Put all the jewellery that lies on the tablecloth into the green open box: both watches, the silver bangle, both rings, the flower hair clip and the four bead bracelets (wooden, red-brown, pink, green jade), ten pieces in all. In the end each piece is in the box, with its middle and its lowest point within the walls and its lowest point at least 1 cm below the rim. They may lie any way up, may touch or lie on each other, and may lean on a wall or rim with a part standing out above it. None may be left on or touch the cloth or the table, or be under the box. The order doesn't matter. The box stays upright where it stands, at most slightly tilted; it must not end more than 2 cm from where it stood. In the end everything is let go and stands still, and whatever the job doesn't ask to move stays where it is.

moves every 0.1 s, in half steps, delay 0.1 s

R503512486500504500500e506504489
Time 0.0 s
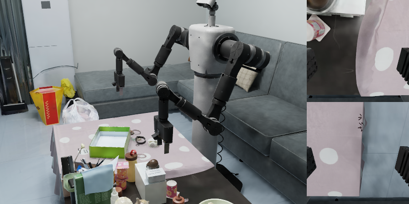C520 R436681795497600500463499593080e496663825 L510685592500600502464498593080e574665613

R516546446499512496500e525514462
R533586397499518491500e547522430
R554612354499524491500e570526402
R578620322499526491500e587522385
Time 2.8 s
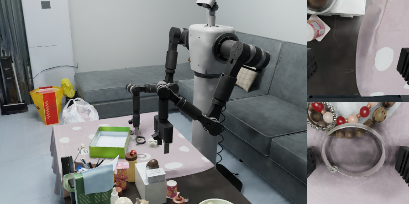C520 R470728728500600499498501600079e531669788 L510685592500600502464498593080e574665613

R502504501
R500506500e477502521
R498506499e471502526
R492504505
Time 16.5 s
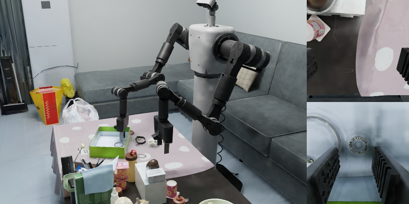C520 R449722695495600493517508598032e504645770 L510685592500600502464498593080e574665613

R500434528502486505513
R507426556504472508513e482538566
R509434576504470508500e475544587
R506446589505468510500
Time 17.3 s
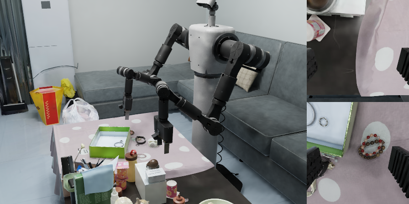C520 R454697719490599495480503598066e499656792 L510685592500600502464498593080e574665613

R501478543502482505500
R497496514
hold
hold
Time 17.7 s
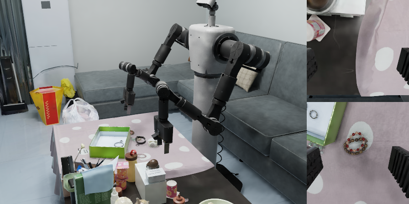C520 R454691728486599495467500595066e497658802 L510685592500600502464498593080e574665613

R498518499501496503500e505504504
R495562496503482503500e515514516
R496608499504468506500e526526529
R502632507506462507500e534530536
R511626510507466505500e531528533
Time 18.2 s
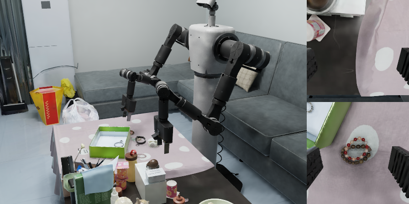C520 R453706726483598493451498587066e500661805 L510685592500600502464498593080e574665613

R510586512506478502500e521518523
R507536509504490501500e509508510
R502508505
hold
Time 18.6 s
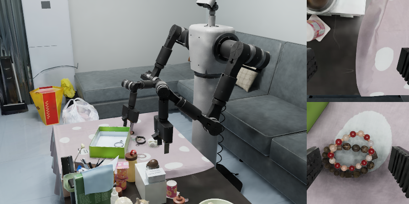C520 R455721728483598494439494579066e504664809 L510685592500600502464498593080e574665613

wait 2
R503504497498500487500
R505510491496500471500
R499516496498500482500
R496522499
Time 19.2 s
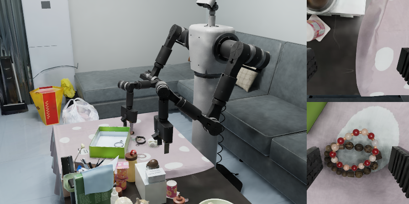C520 R455723728493599493438501579066e502663807 L510685592500600502464498593080e574665613

R501522498
R502514501
R502508501
R500504500500500500476
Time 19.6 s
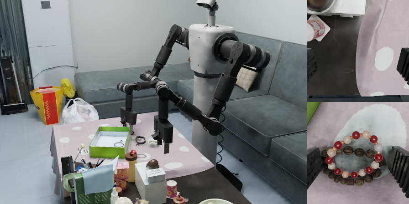C520 R455726727494600493439502579066e502663807 L510685592500600502464498593080e574665613

R500502500500500500476
R500500500500500500490
R500500500500500500490
R502500501500500500490
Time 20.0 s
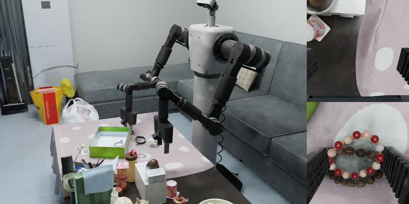C520 R455726727494600493439502579053e502663807 L510685592500600502464498593080e574665613

R500478500
R500454500
R495426492499494502493
R487408484499486504500
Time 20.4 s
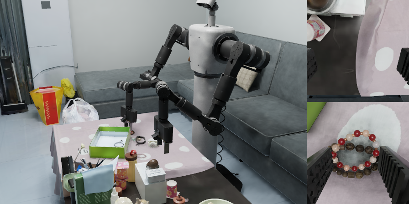C520 R456721728494600493438502578044e501662806 L510685592500600502464498593080e574665613

R473410464499484504500
R462418448499486504500
R460420441499484504500
R459422438499484504500
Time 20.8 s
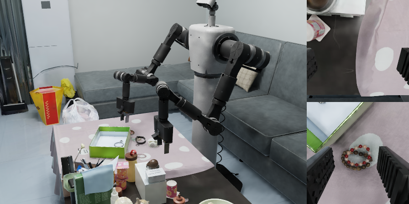C520 R450703720493599492429500571043e493654799 L510685592500600502464498593080e574665613

R461430443499486504500
R466434447499486504500
R481462470499492502500
R495486490
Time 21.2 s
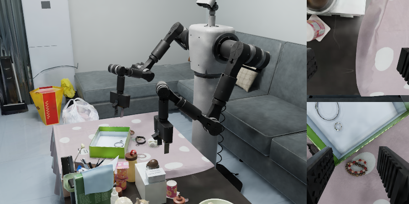C520 R443690709492599491422499563043e487644789 L510685592500600502464498593080e574665613

hold
hold
R505506508500502500527
R509514516500506500527
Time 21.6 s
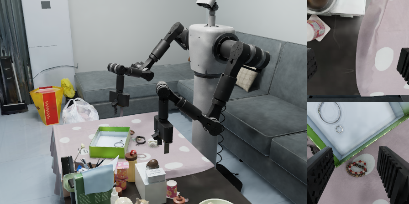C520 R443689709492599491422499562050e486643789 L510685592500600502464498593080e574665613

R512518519499508497512
R514518520499508497500
R510516519500506500500
R509516516500504500500
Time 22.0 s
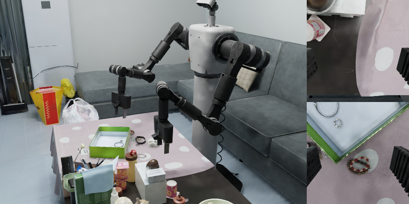C520 R445692712492599491425500566070e488646791 L510685592500600502464498593080e574665613

R510516519501506498500
R513518522
R514518520500504500500
R512518519500506500500
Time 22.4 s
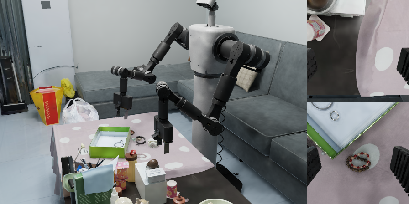C520 R448696716493599491427501569070e490650795 L510685592500600502464498593080e574665613

R512518519501506498500
R513518522
R510512514
R508514514500504500500
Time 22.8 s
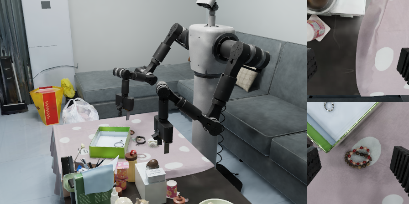C520 R450699720493599492430501571070e492654799 L510685592500600502464498593080e574665613

R509518516500506500500
R511522517501506498500
R511522517
R511522517500504500500
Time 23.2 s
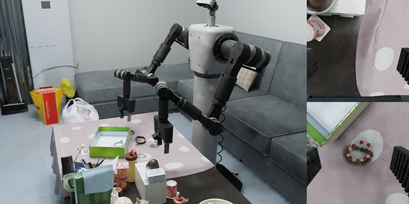C520 R452702723494599492432502573070e494656801 L510685592500600502464498593080e574665613

R511522517500506500500
R513522517501506498500
R509512512
R504516506
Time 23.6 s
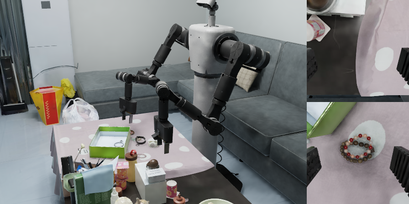C520 R455707726494600492435502576070e497659804 L510685592500600502464498593080e574665613

R501524503500502500500
R502528505
R504528506500504500500
R505524504
